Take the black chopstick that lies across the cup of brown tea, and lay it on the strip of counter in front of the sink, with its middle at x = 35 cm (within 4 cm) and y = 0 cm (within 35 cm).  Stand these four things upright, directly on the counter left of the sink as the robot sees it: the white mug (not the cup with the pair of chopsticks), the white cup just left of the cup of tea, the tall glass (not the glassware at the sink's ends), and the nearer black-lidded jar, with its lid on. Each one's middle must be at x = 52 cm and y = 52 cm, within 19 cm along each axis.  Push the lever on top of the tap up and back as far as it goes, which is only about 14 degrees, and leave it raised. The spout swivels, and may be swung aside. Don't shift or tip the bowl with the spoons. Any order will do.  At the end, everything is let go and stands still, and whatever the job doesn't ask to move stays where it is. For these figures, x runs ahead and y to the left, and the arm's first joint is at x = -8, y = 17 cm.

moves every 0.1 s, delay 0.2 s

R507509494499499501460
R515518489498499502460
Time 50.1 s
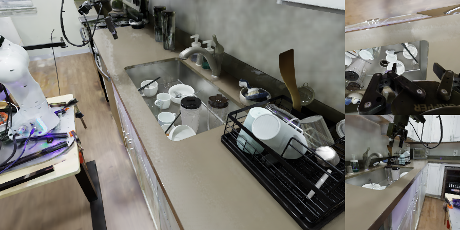C539 R429572503525597507472500596087e313499432

R523528483496498503460
R530534479495497504461
R533535478494497504471
R534535478494497504480
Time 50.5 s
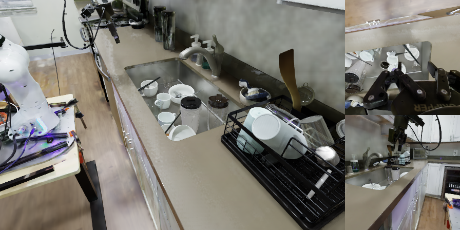C539 R432577500522597506471501596061e316498433

R534534478494496503490
R534532479495496503500
R535530480495496503500
R536530480494496503500
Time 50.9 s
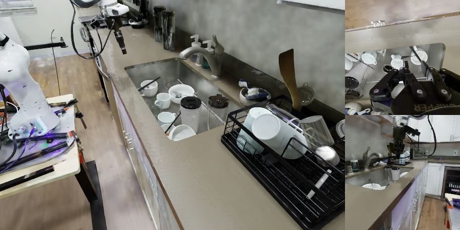C539 R440589493517599502470504595036e325497436

R537530480494496503500
R537531480494496504500
R537532480494496504500
R538531480494496504500
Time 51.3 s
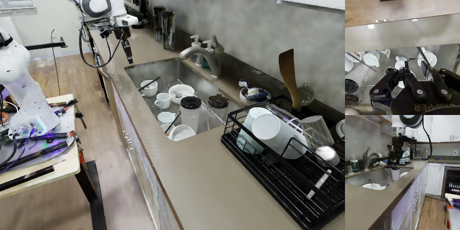C539 R447599487513599498467507594036e335496440

R538532480494496504500
R538532480494496504500
R538532480494496503500
R538533479494496503500
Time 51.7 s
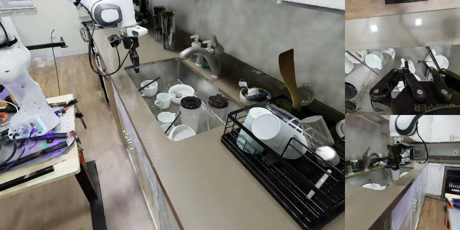C539 R455609480508599493464509593036e347498443

R537532480494496503500
R535530481495496503500
R530523485496497502500
R526519488496497502500
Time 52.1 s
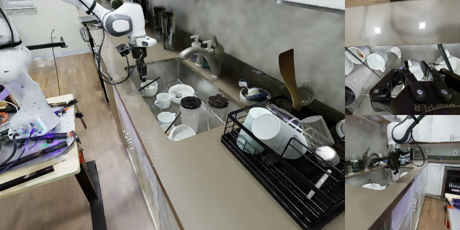C539 R463620474504599489462512592036e359501446

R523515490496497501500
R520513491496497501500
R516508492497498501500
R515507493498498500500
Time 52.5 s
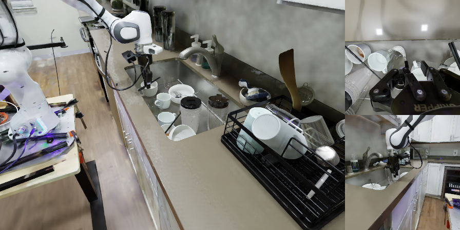C539 R468627471502599486460513591036e367504447

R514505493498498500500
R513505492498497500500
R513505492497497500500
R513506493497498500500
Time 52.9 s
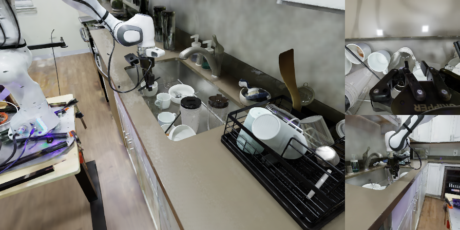C539 R470630470501599485459514590036e370506448

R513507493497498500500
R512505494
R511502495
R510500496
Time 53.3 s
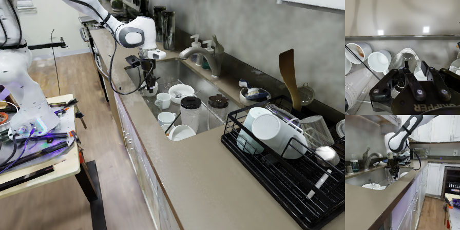C539 R471632469500599484458515590036e372507448

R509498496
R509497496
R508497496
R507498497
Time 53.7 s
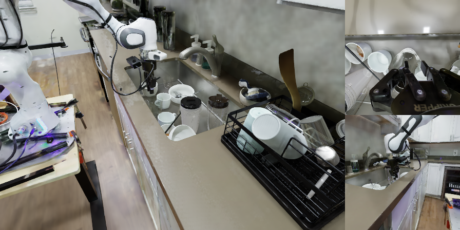C539 R471633469500599484458515590036e373507449

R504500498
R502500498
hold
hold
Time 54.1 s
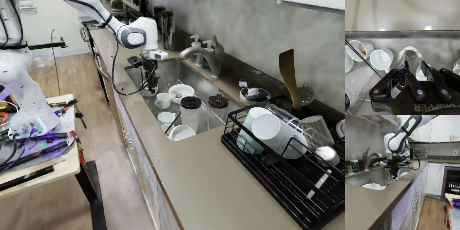C539 R473632468501598483457516589036e373508449

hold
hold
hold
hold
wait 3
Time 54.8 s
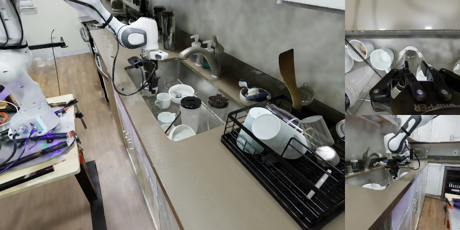C539 R474632467501598482457516589036e374508449

R496503503502494498500
R493506506505488496500
R491510508507484494500
R486511509508482493500
R482510509508481493500
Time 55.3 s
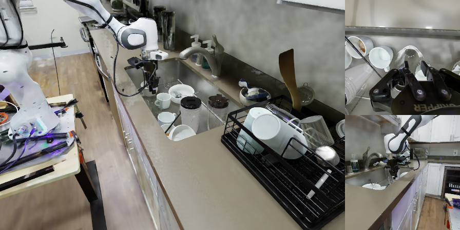C539 R474633468503599484451516586036e374508449

R480508510509481492500
R482512509509483493500
R483516508508485494500
R488519506507491496500
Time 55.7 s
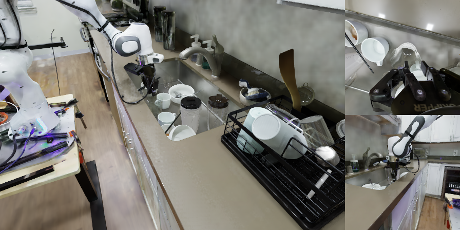C539 R472638471512599491436515575036e372507447

R492521504505496497500
R496519504504499498500
R498518505504500498500
R499513504503500498463
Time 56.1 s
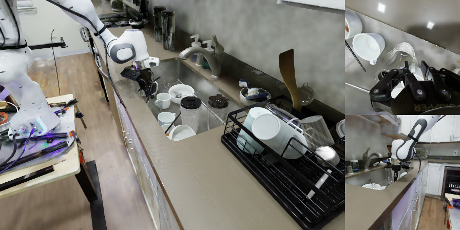C539 R470643471516599496429514569036e373507447

R499508503503501498463
R499504503503501498465
R499502502503501498475
R499501502502501499485
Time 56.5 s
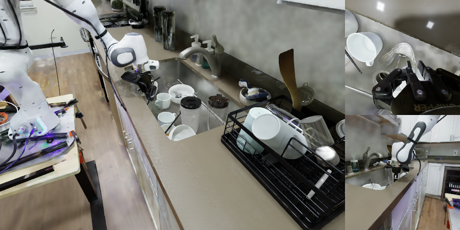C539 R470647472516599497428514568020e375508447

R498502502502501499490
R497499502502501499490
R496497501502501499490
R495489500
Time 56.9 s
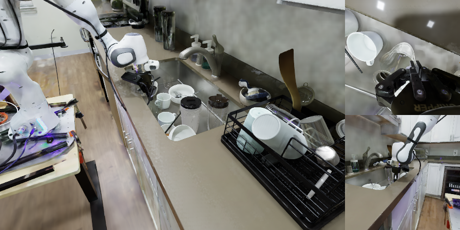C539 R470647472517599497429514569010e375508447

R493481499
R492470498
R491459497
R490452496
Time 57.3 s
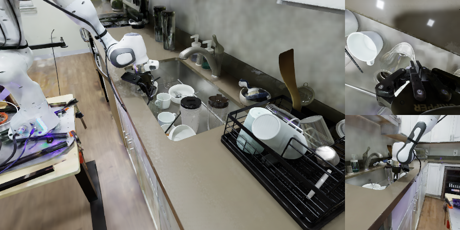C539 R470646472517598498429514569009e374508447

R489449496
R489460497
R489472498
R490483499
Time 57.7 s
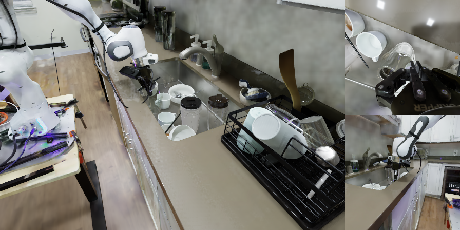C539 R470637471518598499429514569009e368505445

R492489499
R494490499
R495489500
R496489500
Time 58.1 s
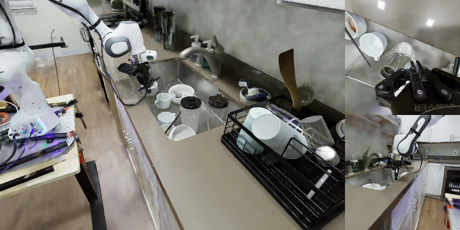C539 R468634471518598498429514569009e365503445

R497491500
R498495500
R499498499
R500501500
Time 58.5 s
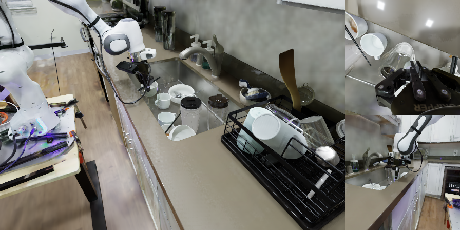C539 R468631471517598499429513569009e363502444

R501502500
R501502500
R501502501
R502502501
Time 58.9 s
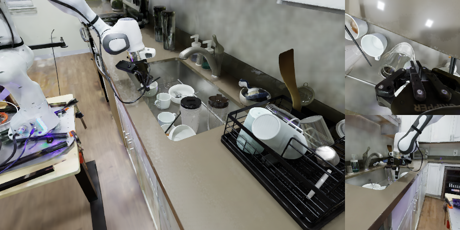C539 R467631470517598499429513569009e362502444

R502501501
R502501501
R502501501
R502501501
R499490506
R495479512500499498490
R490461521500499497490
R484444528501498495490
R477436534501499495490
R471434536501499495490
R462441539500499496490
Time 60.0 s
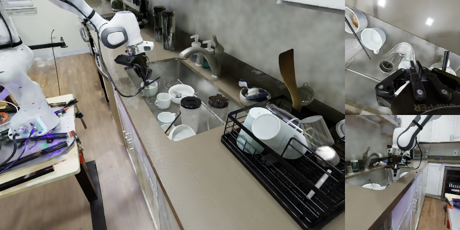C539 R466622477520598500427515567009e356500444

R457449540500499496490
R457462538500499497490
R459471534500499498490
R463478529500499499490
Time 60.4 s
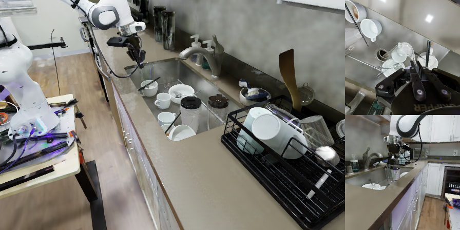C539 R457605490524597501425518564009e342497443

R465482528500499499490
R465484528501499499490
R465485529501499499490
R464486530
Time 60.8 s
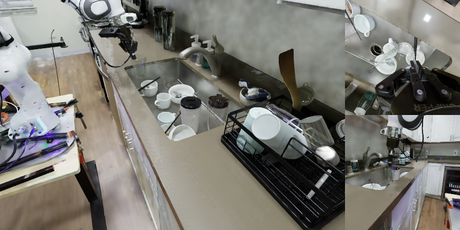C539 R447598501525597502423519561009e334496442

R464487530500500499490
R464488530500500499490
R464489530500500499490
R464490530500500499490
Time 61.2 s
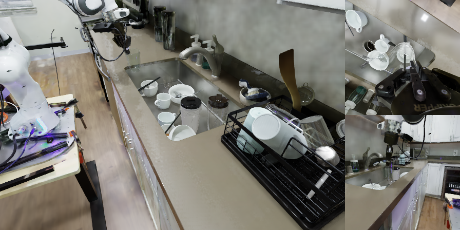C539 R437595512525597503421519558009e329496442

R465491530
R465492530501501500490
R465493531
R466493531501501500490
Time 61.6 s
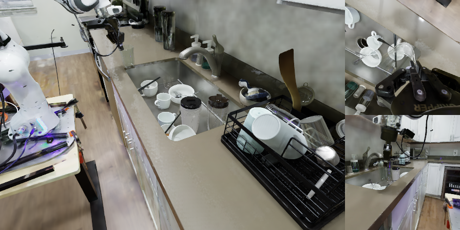C539 R427593522526597503419519556009e326497442

R467494531
R467494532
R467495532
R469497532
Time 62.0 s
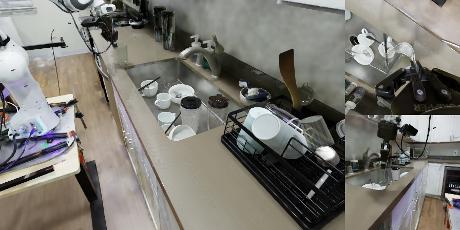C539 R416593532525597504419519555009e324497442

R473499530
R479500525
R487505520
R493508515
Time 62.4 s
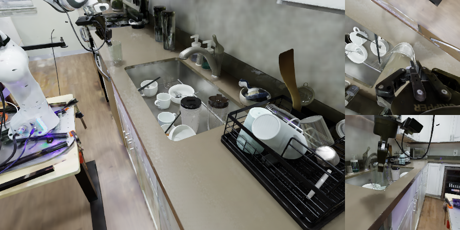C539 R405594541526597505419519555009e323497443

R497510512
R499509511
R502506511
R504505510
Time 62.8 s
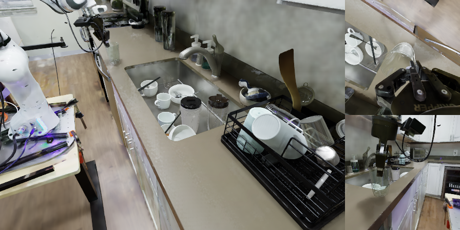C539 R401597544524597504419518556009e324497444

R506505508500501497490
R507506507500501497490
R507507506501501497490
R507506506501501497490
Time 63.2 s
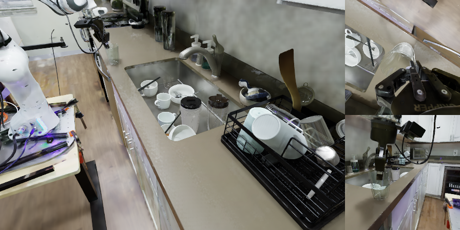C539 R400599544523597504419517556009e326497445

R507504505501501497490
R506502504501501496490
R506502503500501497490
R506502503500501497490
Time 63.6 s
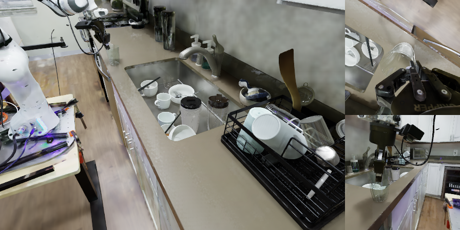C539 R400601545523597504418517555009e327497446

R506502503500502497490
R504501503
R502501503
R500501502
